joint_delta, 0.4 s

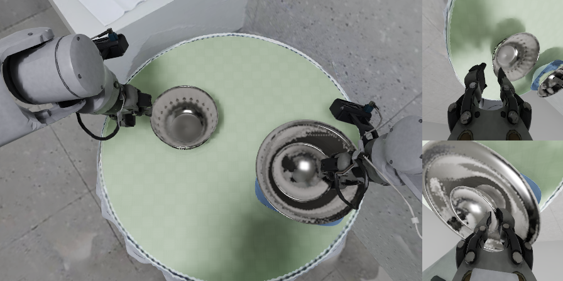R joints 18 -39 -9 -94 27 36 70, 450 -181 68, 7 31 -95, 9 -95 -30, 10. L joints 135 45 -142 -97 -62 44 -40, 488 200 124, 26 -18 -95, 25 -94 25, 23. Camera 242 11 715, 34 7 -94, 20 -98 0

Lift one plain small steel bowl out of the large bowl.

R521503502504499499528490 L500500500500500500500499
